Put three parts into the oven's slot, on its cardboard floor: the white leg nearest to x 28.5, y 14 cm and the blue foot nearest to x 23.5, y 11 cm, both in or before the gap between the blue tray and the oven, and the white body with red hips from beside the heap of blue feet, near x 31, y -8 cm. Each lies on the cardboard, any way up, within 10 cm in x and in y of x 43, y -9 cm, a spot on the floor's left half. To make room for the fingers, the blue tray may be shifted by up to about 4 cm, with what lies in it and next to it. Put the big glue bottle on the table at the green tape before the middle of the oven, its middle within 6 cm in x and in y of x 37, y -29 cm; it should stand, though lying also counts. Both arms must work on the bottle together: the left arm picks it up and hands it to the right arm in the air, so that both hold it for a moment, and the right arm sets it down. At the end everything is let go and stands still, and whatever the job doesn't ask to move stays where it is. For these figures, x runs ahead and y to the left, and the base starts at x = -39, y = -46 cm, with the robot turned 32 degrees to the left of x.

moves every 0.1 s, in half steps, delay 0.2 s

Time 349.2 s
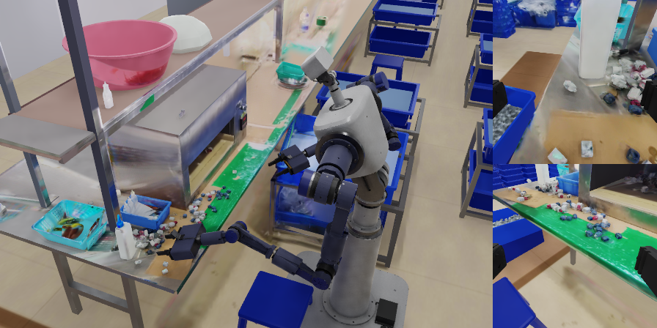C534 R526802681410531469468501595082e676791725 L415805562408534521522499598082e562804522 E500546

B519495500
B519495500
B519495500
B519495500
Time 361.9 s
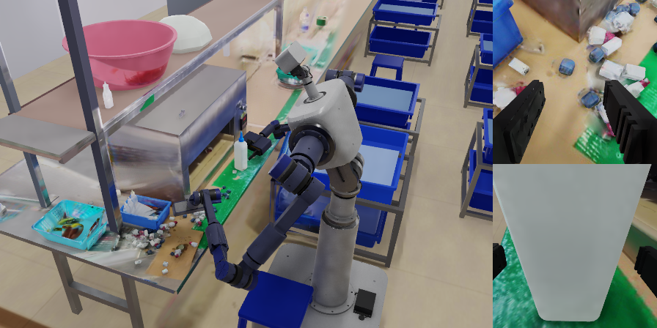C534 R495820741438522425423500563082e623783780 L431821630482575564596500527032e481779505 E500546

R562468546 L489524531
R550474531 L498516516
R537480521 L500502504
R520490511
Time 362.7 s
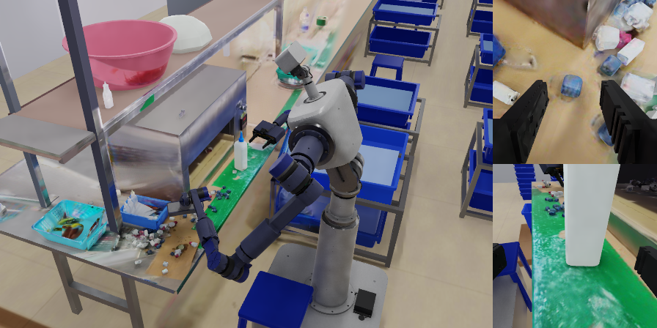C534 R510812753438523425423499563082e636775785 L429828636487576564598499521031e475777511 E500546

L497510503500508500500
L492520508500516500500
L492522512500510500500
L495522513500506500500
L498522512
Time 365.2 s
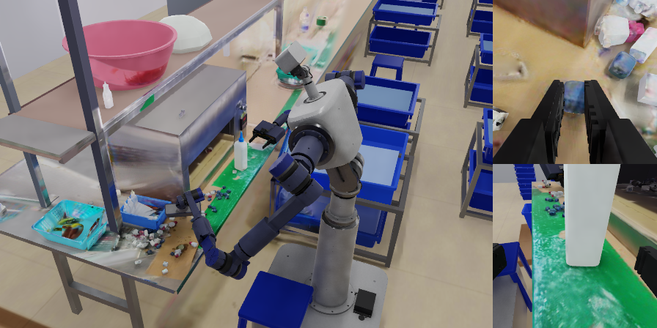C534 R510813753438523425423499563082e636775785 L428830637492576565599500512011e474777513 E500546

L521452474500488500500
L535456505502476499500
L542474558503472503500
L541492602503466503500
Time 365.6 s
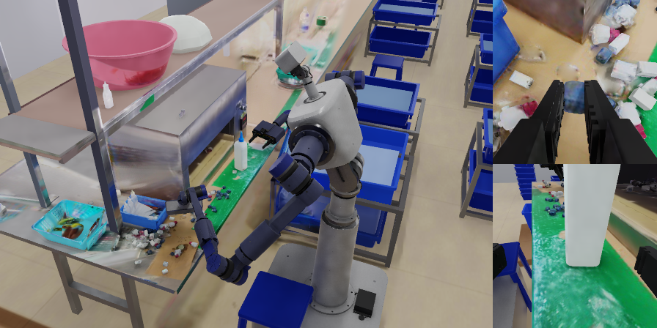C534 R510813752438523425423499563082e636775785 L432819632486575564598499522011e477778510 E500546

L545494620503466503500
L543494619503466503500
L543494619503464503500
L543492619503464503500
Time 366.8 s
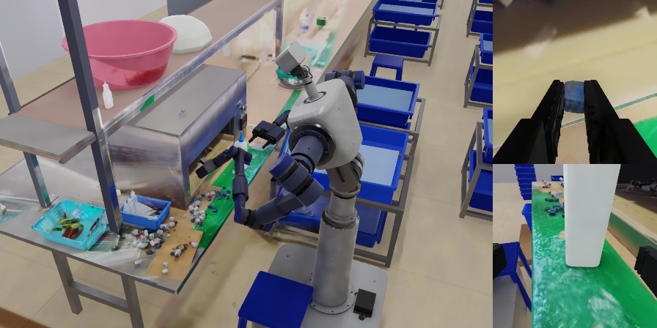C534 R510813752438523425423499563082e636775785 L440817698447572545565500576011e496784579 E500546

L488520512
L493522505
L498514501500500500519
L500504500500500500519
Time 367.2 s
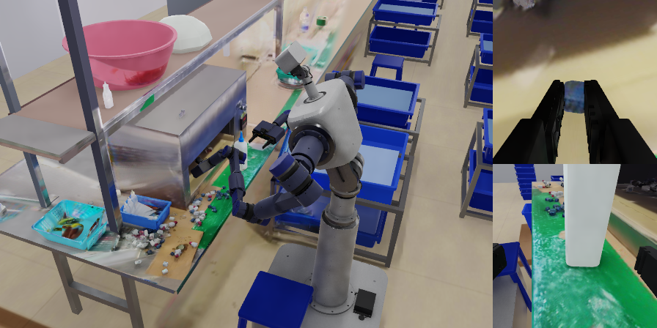C534 R510813752438523425423499563082e636775785 L436821701447572546565499576011e494781583 E500546

L500500500500500500509
hold
hold
hold
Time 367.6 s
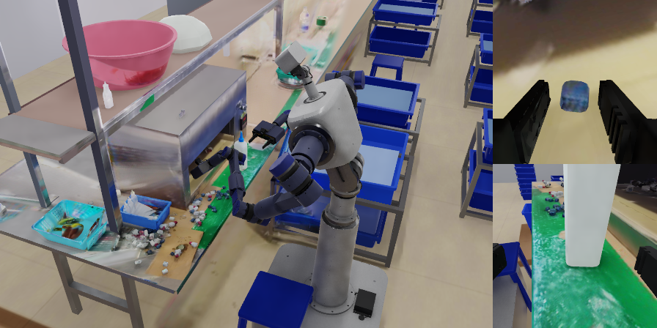C534 R510813752438523425423499563082e636775785 L436821701447572546565499576029e495782582 E500546

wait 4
L508478494
L516456491
L543470469
L568490446
L554504417
L534506399497498499500
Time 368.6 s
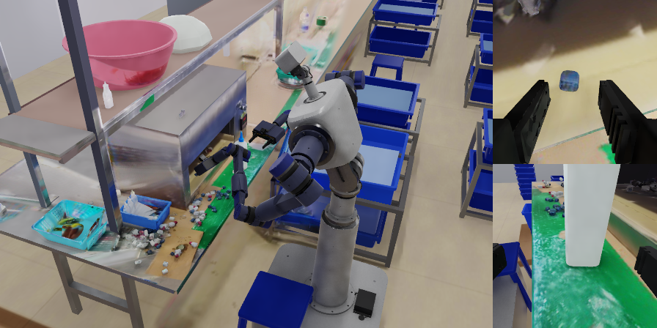C534 R510813752438523425423499563082e636775785 L445815695447571546565499576029e497786577 E500546

L499512390497496497500
L471514391
L461512391497498497500
L463512390
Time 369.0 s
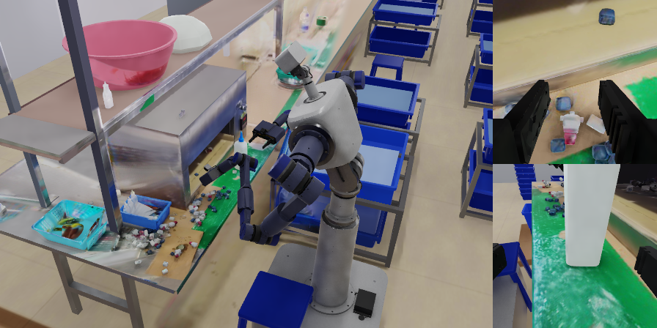C534 R510813752438523425423499563082e636775785 L446816672447572545564499577029e501794560 E500546

L461512391498498496500
L461512391498496496500
L461510391497496497500
L463512392
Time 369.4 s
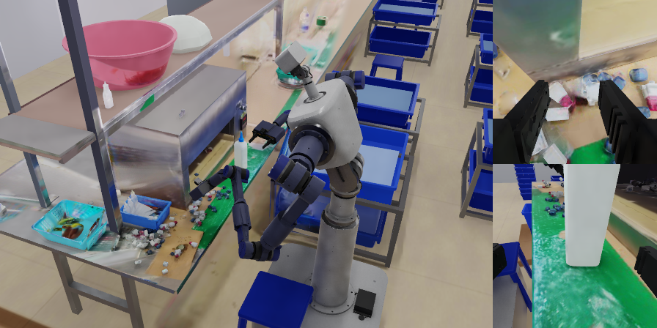C534 R510813752438523425423499563082e636775785 L438818648448574542562499578029e501796541 E500546

L454518400497498499500
L443522411497498497500
L437528468
L433534522
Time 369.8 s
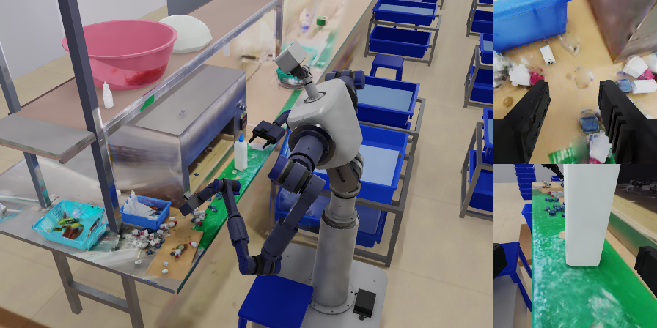C534 R510813752438523425423499563082e636775785 L428821627449576540562500579029e500796527 E500546

L449524534
L464516528
L480508515
L495500504
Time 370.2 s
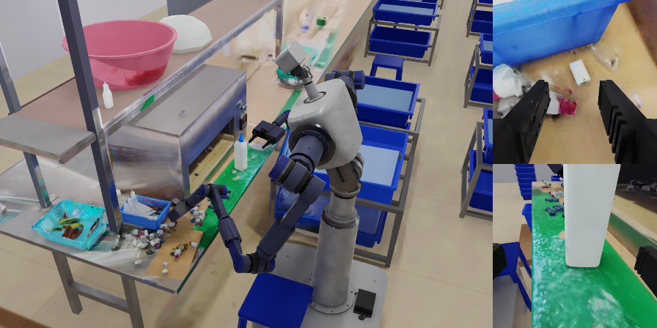C534 R509813752438523425423499563082e636775785 L416828631449576539561500579029e496794528 E500546

hold
hold
L497510508500492500500
L495520513500484500500
L495522515500488500500
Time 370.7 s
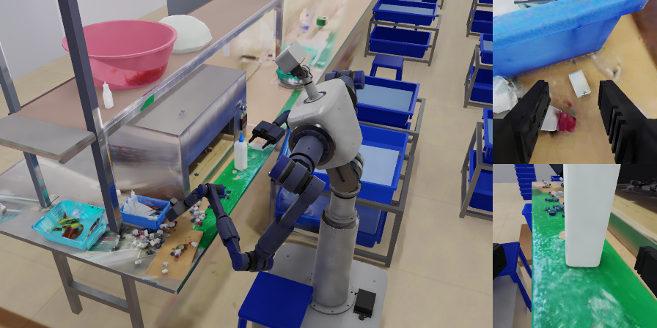C534 R510813752438523425423499563082e636775785 L415828632448576538559500581029e495794531 E500546

L492522512
L492524508
L492522508
L495512504500498500495
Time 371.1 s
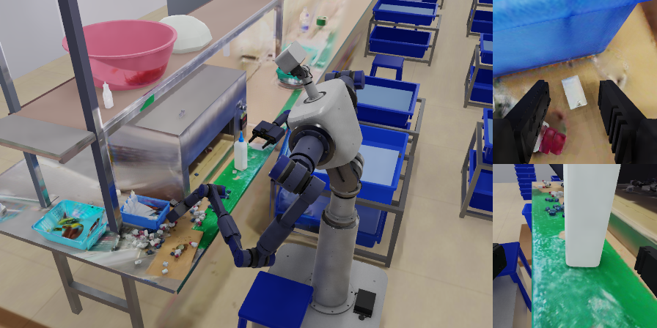C534 R510813752438523425423499563082e636775785 L414834634446576535555500584029e497795535 E500546

L498502501500498500495
L501500502500500500490
L501500502500500500490
L500500500500500500490
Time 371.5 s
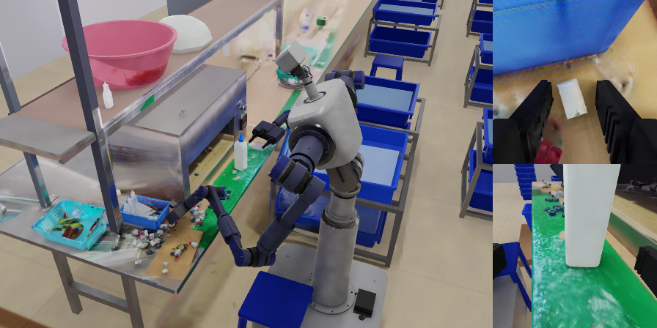C534 R510813752438523425423499563082e636775785 L413835635446576535554500584021e497795536 E500546

L500500500500500500491
L500500500500500500492
L500500500500500500494
L500500500500500500495
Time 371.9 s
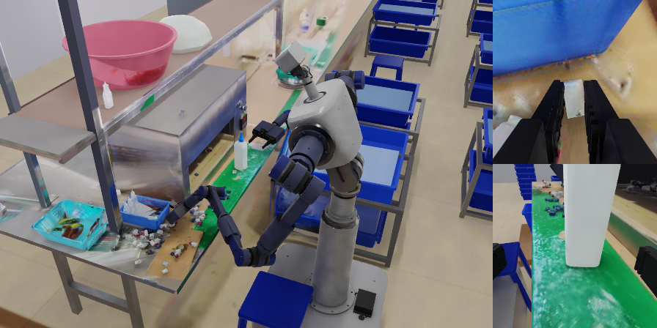C534 R510813752438523425423499563082e636775785 L413835635446576535554500584008e497795536 E500546

L500500500500500500495
L498500501500500500495
L500500500500500500505
hold
hold
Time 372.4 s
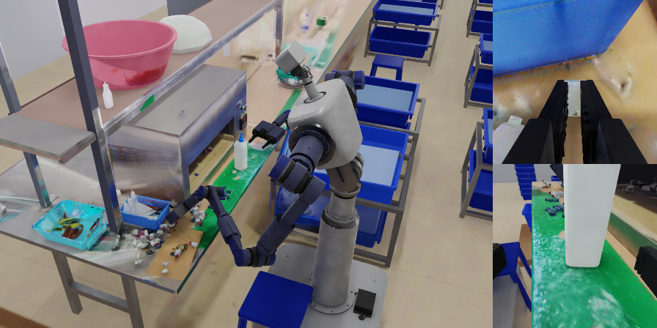C534 R510813752438523425423499563082e636775785 L413835635446576535554500584007e497795536 E500546

hold
hold
L511478495
L521456487
L535454479
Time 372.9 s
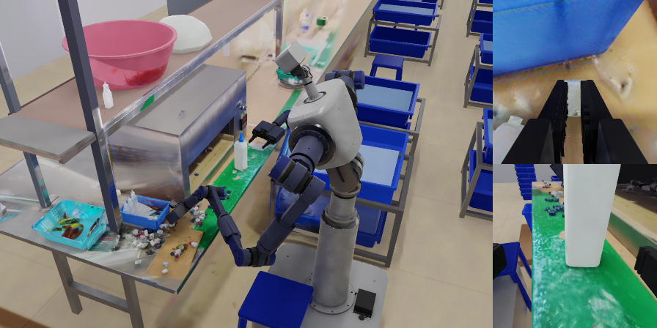C534 R510813752438523425423499563082e636775785 L414833635446576535554500584007e498796535 E500546

L548458469
L570460464
L589460463
L578472522503500501500
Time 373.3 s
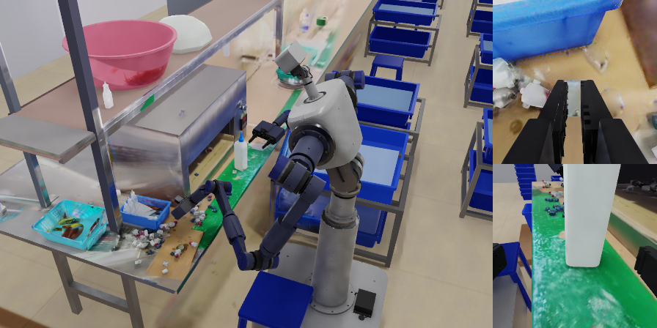C534 R510813752438523425423499563082e636775785 L425822629445576536554499584007e502797533 E500546

L564484580
L552488609502500504500
L539490616502500506500
L538492617
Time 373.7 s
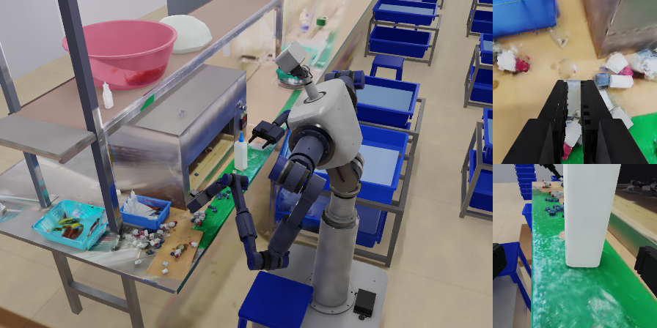C534 R509813752438523425422499563082e635775785 L438819638445575536554499584007e508799538 E500546

L538492617503500503500
L528490618504500505500
L519490620
L480492608
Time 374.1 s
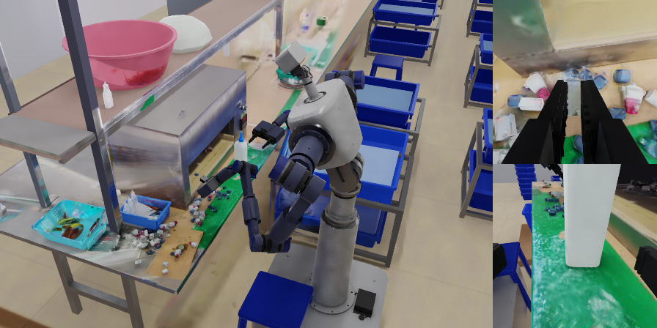C534 R509813752438523425422499563082e635775785 L446818666442573536553500585007e509796561 E500546

L445494597501502502500
L439494573
L447494555
L462504533
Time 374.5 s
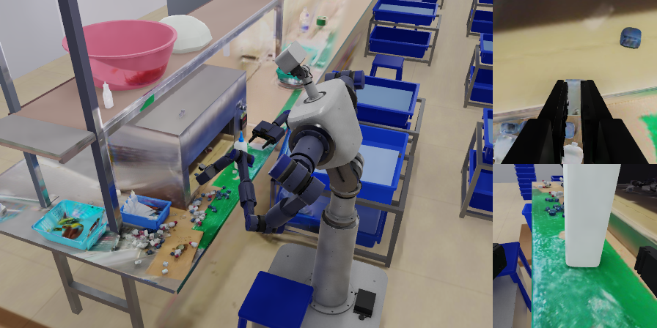C534 R510813752438523425423499563082e636775785 L439817686442572537554500584007e505789577 E500546

L478510520
L489520509
L493522503
L496514502500500500528
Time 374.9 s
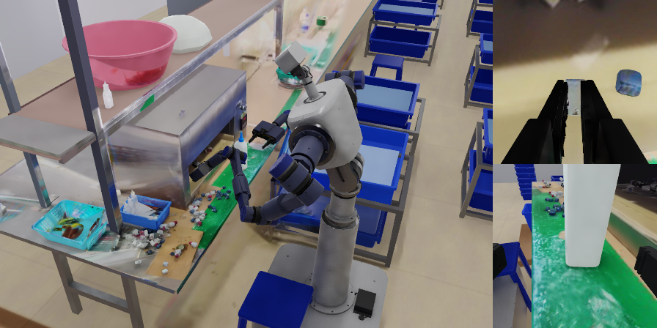C534 R510813752438523425423499563082e636775785 L433820691442572537554500584007e502785582 E500546

L498504501500500500528
L500500500500500500516
hold
hold
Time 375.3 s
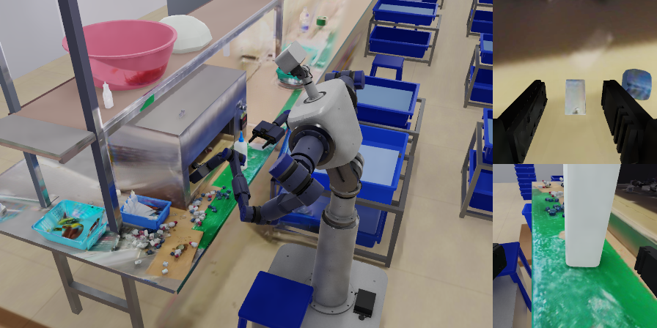C534 R510813752438523425423499563082e636775785 L432822691442572538554500584034e501785582 E500546

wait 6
L507478497
L512458493
L537470469
L561488449
L563514443499518498500
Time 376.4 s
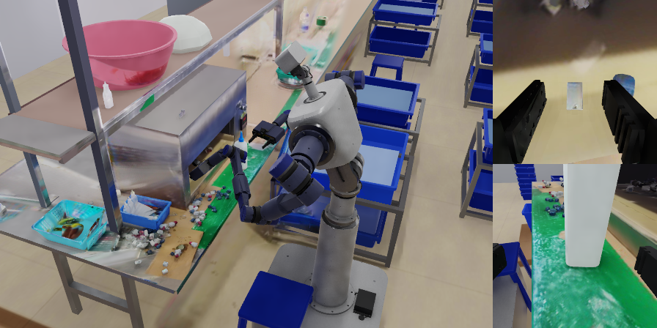C534 R510813752438523425423499563082e636775785 L436814689441571538554499584034e503787579 E500546

L556528448497534497500
L540540455496540495500
L526540470496544495500
L519536473496538495500
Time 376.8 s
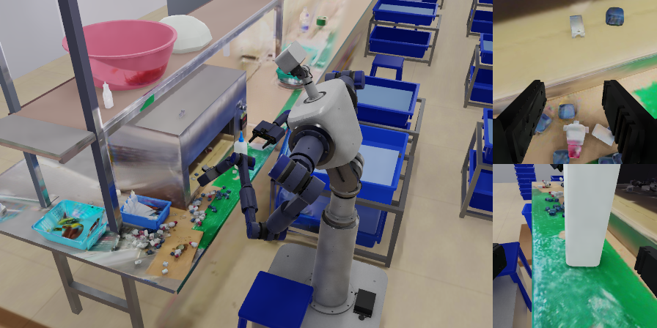C534 R510813752438523425423499563082e636775785 L448819678452573548571500570034e507794565 E500546

L517528478496532495500
L513522484497524497500
L508516488499518498500
L504508494500510500500
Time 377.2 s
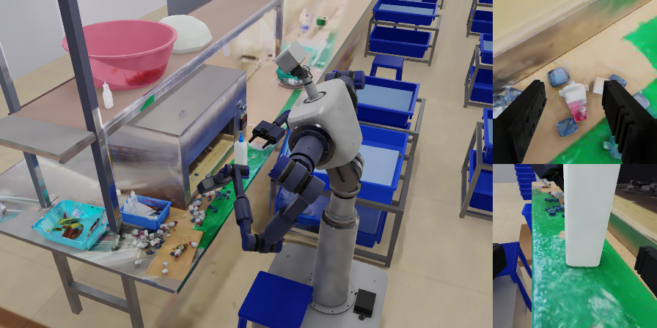C534 R510813752438523425423499563082e636775785 L452826673468576556587500550034e503796554 E500546

hold
hold
hold
L497514508
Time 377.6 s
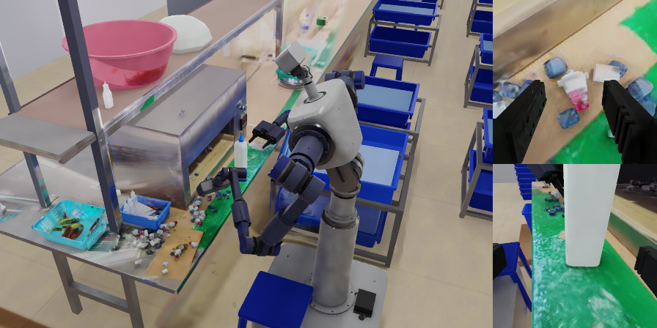C534 R510813752438523425423499563082e636775785 L453827672471576558589499546034e501796552 E500546

L492528516
L492530516
L494528516
L497516508500500500495
L499502503500500500495
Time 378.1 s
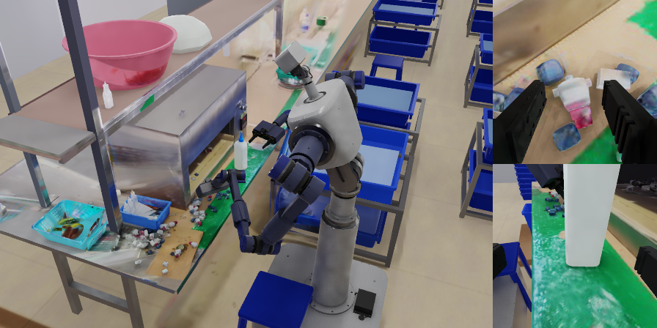C534 R510813752438523425423499563082e636775785 L451833676471576558589499546034e502796553 E500546

L498500501500500500490
L500500500500500500490
L500500500500500500490
L500500500500500500490
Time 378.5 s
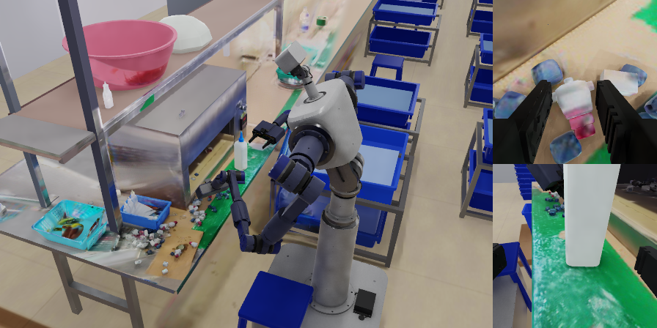C534 R510813752438523425423499563082e636775785 L451834676471576558589499546023e502796553 E500546

L500500500500500500490
L500500500500500500491
L500500500500500500495
L500500500500500500495
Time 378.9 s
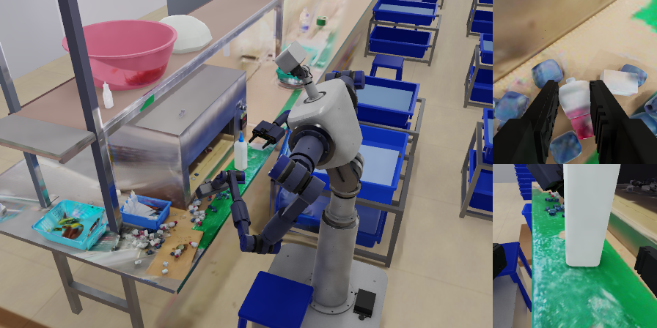C534 R510813752438523425423499563082e636775785 L451834676471576558589499546018e502796553 E500546

L500500500500500500495
L500500500500500500505
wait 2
L505478491
L511456480
L522450502501488502500
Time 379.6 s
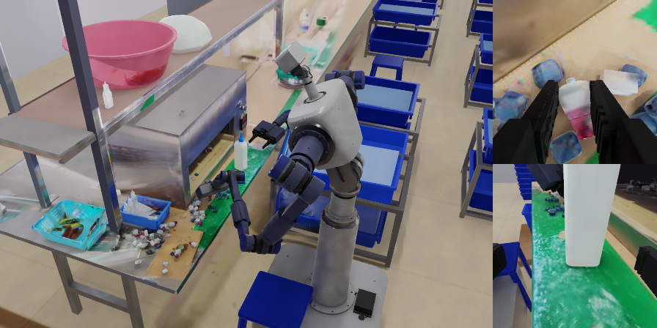C534 R510813752438523425423499563082e636775785 L452831676471576558589499546018e503796554 E500546

L532450526503478503500
L544448560506466504500
L548450580506456504500
L517460597506466504500
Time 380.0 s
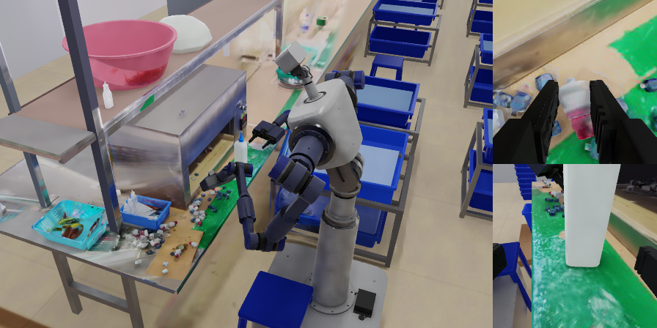C534 R510813752438523425423499563082e636775785 L456822678462575555582500558018e507796560 E500546

L476470603504474505500
L442480589502486504500
L425492579
L430498560
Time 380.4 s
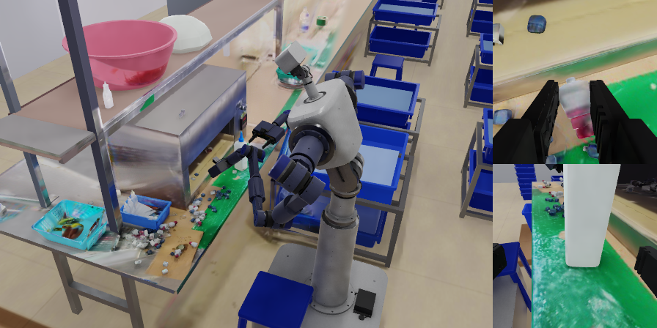C534 R510813752438523425423499563082e636775785 L454815701447572546565499576018e512787584 E500546

L445494549e448452537
L463502531e456466520
L474510515
L488520507
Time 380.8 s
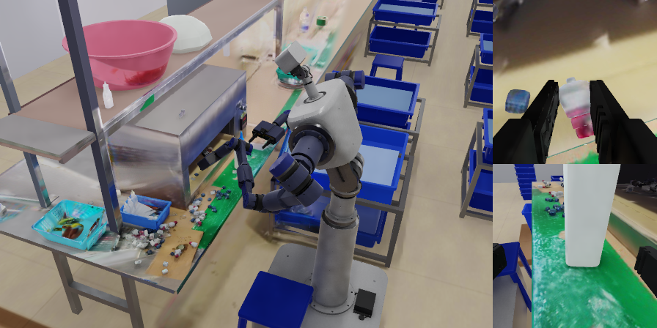C534 R510813752438523425423499563082e636775785 L442815711447571545565500576018e504778594 E500546

L493524503
L499514503502500499515
L501502502500500500515e490498498
L500500500500500500507e488496498
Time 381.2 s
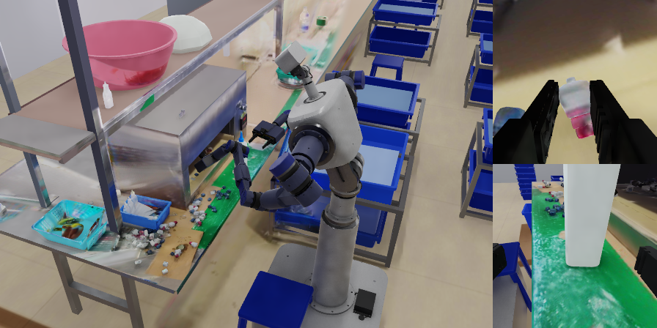C534 R510813752438523425423499563082e636775785 L440820711447572545565500576022e502777594 E500546

hold
hold
hold
hold
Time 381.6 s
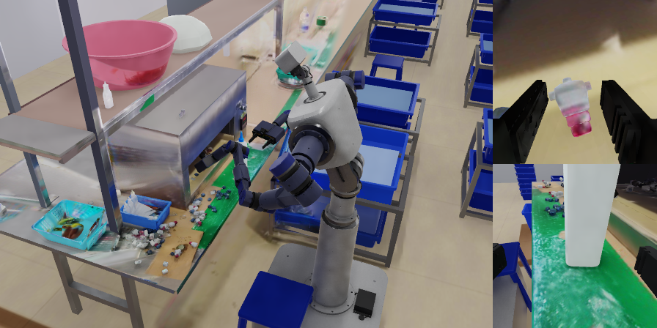C534 R510813752438523425423499563082e636775785 L440820712447572546565499576032e501777593 E500546

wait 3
L508482494
L520464490
L539476469
L555492449
L564498434
L567494427e524546438
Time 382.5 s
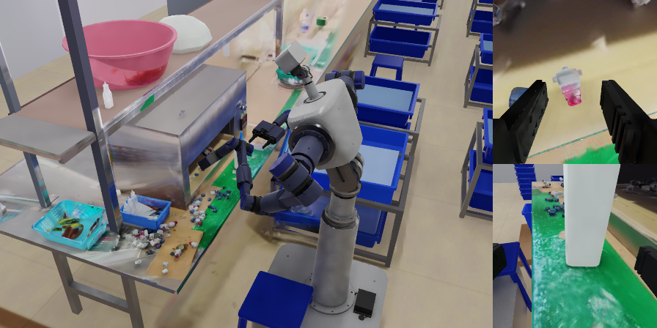C534 R510813752438523425423499563082e636775785 L448814706447571546565499576032e503782588 E500546

L552490433e518538445
L537486439
L527488452
L521492463
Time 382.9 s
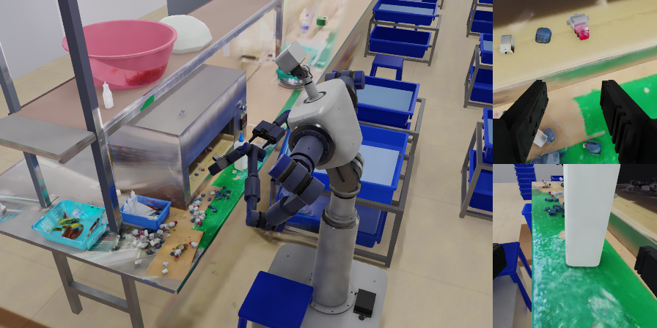C534 R510813752438523425423499563082e636775785 L459811691447571546565499576032e508790578 E500546

L511496480
L503500497
hold
hold
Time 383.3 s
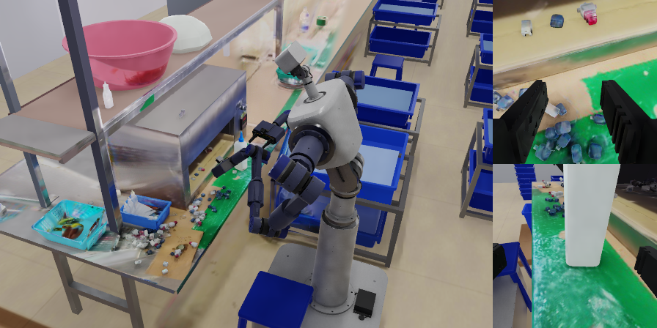C534 R510813752438523425423499563082e636775785 L462809687447571546565499576032e510792574 E500546

hold
hold
hold
hold
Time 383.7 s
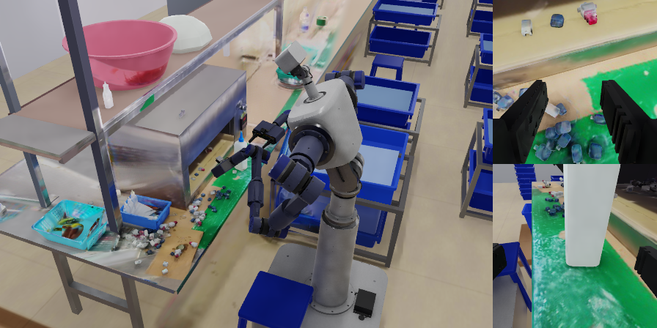C534 R510813752438523425423499563082e636775785 L462809687447571546565499576032e510792574 E500546

hold
hold
hold
hold
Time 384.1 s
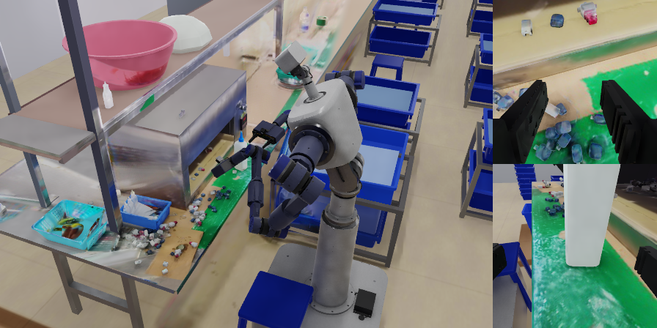C534 R510813752438523425423499563082e636775785 L462809687447571546565499576032e510792574 E500546

hold
hold
